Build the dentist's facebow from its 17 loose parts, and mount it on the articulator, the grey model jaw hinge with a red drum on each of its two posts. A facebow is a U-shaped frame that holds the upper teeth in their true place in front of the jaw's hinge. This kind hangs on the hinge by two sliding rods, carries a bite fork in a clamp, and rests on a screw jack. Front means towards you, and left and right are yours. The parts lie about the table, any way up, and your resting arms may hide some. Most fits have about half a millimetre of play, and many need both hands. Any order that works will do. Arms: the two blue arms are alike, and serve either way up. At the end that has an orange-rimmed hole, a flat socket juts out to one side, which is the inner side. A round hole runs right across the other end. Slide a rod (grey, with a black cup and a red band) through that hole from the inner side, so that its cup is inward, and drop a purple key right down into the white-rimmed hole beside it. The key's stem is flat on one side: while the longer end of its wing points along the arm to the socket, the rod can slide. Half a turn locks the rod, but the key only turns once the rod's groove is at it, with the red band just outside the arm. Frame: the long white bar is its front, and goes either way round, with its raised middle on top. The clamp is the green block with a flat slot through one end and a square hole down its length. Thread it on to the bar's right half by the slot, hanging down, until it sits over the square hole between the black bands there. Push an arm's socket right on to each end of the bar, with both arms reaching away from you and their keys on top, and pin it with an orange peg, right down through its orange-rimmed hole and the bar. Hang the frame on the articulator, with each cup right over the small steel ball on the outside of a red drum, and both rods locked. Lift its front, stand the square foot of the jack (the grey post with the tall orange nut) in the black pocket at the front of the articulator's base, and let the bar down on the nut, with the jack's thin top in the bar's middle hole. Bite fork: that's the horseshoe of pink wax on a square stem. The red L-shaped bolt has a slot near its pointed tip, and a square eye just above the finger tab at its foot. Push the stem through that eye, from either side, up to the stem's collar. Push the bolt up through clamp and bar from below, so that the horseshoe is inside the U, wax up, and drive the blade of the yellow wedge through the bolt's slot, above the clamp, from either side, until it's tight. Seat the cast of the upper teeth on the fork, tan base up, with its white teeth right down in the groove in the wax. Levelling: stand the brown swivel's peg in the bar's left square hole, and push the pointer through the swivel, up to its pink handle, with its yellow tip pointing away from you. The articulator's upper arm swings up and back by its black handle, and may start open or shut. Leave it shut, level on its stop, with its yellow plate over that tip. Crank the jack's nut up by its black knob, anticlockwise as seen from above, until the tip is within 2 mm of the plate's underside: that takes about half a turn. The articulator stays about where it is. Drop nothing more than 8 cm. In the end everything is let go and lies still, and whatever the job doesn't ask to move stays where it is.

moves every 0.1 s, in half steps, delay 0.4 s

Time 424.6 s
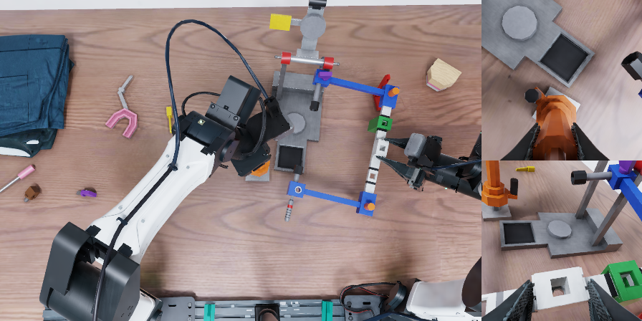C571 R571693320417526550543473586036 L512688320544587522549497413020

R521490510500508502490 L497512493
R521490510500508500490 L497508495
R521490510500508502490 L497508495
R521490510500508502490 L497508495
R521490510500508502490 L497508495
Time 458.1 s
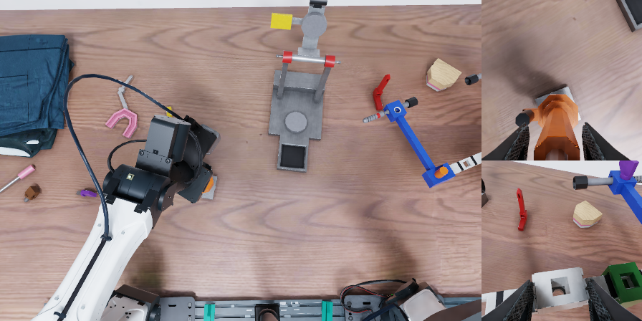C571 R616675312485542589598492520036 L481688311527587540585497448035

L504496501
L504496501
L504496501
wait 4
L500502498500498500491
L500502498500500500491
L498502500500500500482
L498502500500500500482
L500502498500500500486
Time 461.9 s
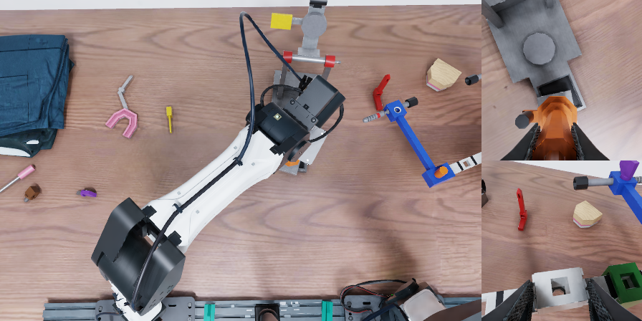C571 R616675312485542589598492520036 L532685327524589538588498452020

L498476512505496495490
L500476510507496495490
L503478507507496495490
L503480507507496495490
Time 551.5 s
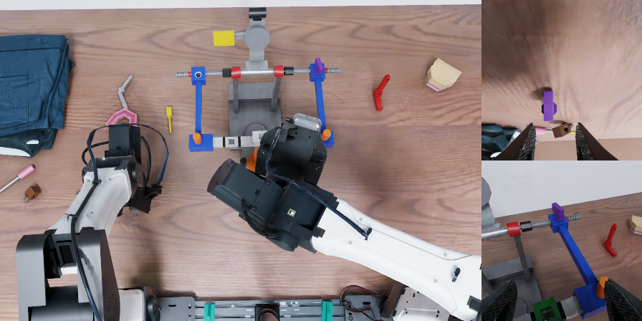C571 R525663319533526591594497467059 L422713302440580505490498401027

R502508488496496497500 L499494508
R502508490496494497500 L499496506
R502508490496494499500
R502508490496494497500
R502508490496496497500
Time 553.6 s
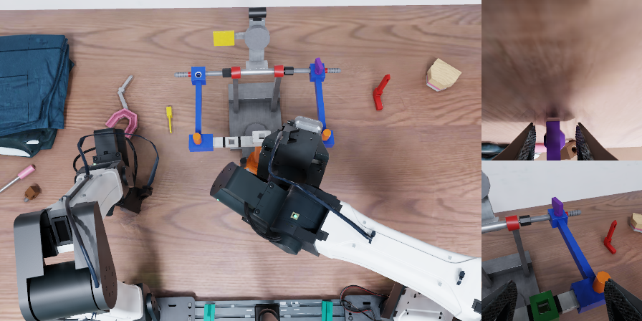C571 R525664317532528591595496468059 L415721304441580506487497401027

L499496504
hold
hold
L500500498502496500494
L500500498502496500494
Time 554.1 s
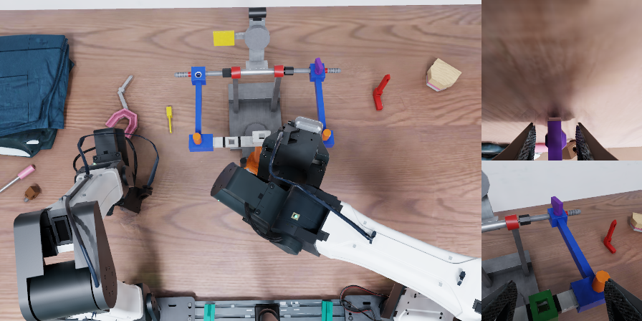C571 R525664317531528591595496468059 L415721305441580506487498401027

L500500498502498500488
L500500498502498500488
L500500498502498500491
L500500498502498500493
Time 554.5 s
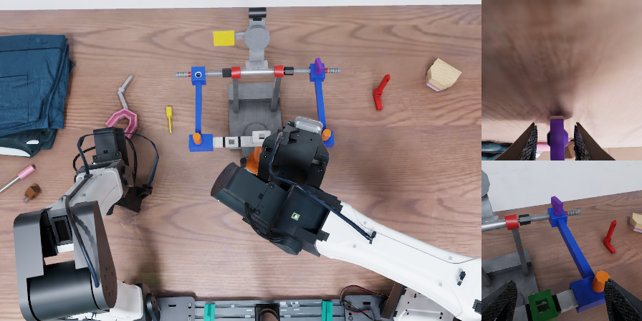C571 R525664317531528591595495469059 L415721305441580506488498401022

L500500498502498500495
L500500498502498500495
L500500498502498500495
L501500496500498500504
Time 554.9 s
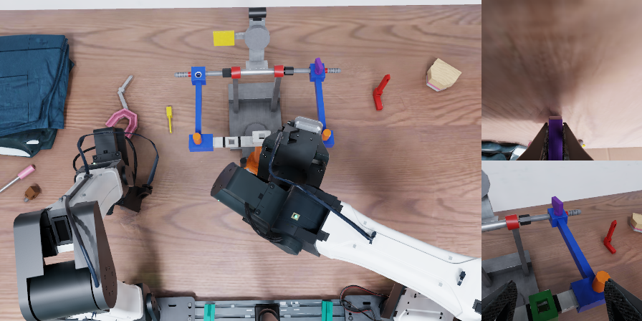C571 R525664317531528591595495469059 L415721305441580506488498401008

hold
hold
hold
hold
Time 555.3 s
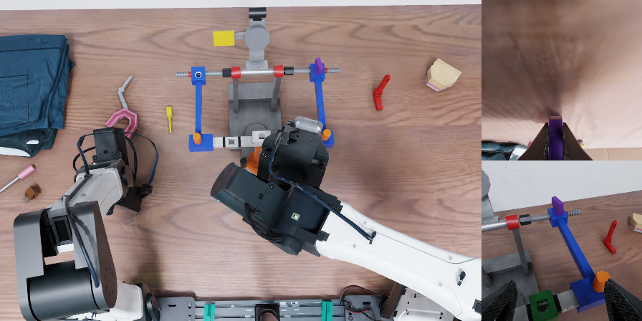C571 R525664317531528591595495469059 L415721305441580506488499401008

L501480494
L501458492496500499500
L511440506502498498500
L519432528513494496500
L540434540519478487500
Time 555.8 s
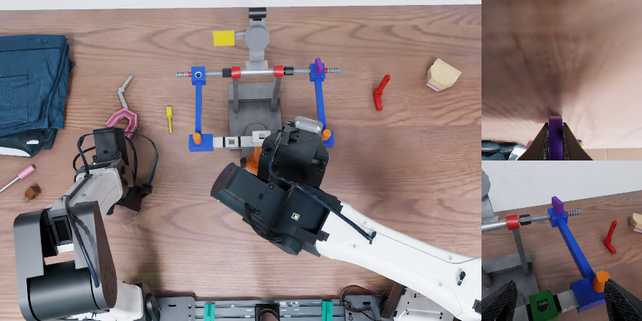C571 R525664317531528591595495469059 L415720304441580506489499401008

L561438547520466479500
L582430566534448471500
L594430576541436465500
L604436578544426459500
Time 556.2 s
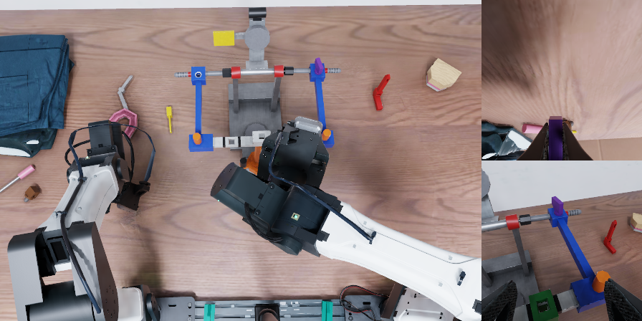C571 R525664317531528591595495469059 L417710303442582502493497400008

L610440579545422455500
L614446577545420455500
L616448576543418453500
L617452574539418452500
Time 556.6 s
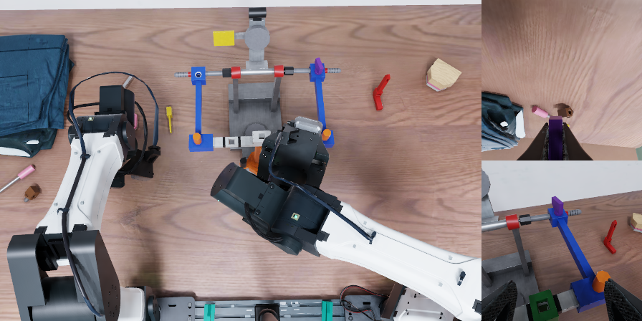C571 R525664317531528591595495469059 L430695313454589502520513403008

L617454574537418450500
L617456572537420452500
L617458570535420451500
L617460572535420451500
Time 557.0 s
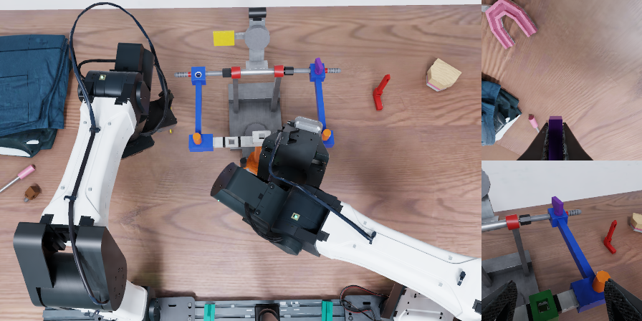C571 R525664317531528591595495469059 L446682326471595511558527423008

L615464573534420449500
L602476567531426455500
L590482565529430463500
L570498551522442469500
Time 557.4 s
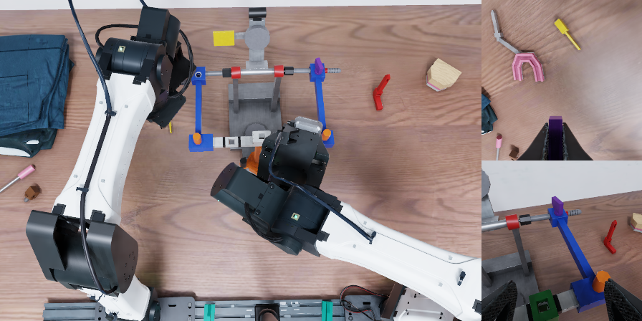C571 R525664317531528591595495469059 L464671339486595526587525457008

L555508542516454477500
L532514528508470487500
L519514520503482494500
L506496511505492497500
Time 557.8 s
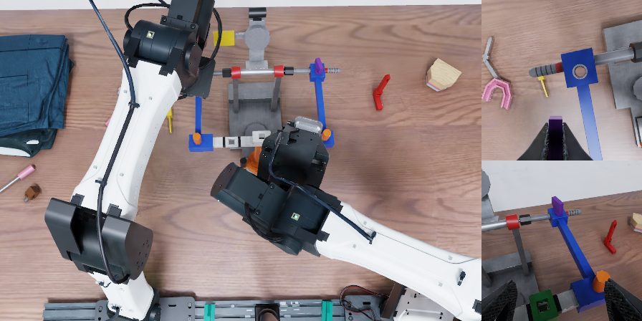C571 R525664317531528591595495469059 L478665348495591541599509492008

L499480508509498497500
L499480508507500497500
L501482506506502499500
L505482505506502499500
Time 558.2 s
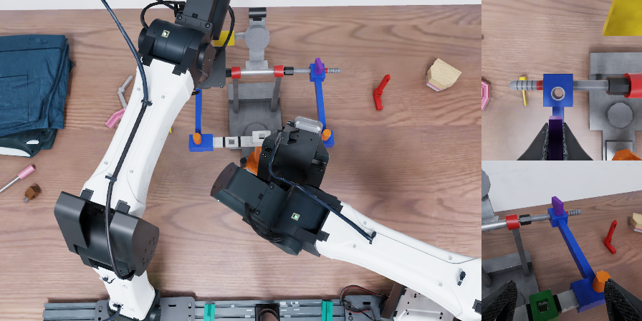C571 R525664317531528591595495469059 L481665350496590543600502505008

L505482505506502499500
L505482505506502499500
L505484505506502499500
L505484505506502499500
L503484505
L504484503
L504484503
L504484503
L504486503
L503484505
L504484503
L502486502
L502486502
L504486503
L504488503
L504488503
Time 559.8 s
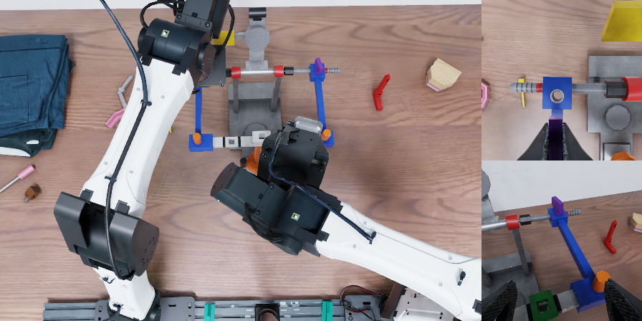C571 R525664317531528591595495469059 L481664351496590544600502505008

L502488502
L502488502
L504488503
L504488503
L504488503
L504488503
L502510521500502500500
L503534537495502503500
L504542547493502503500
L499556551489504504500
L493548527491504503500
L491528503496504501500
L495522495
L494524489493504503500
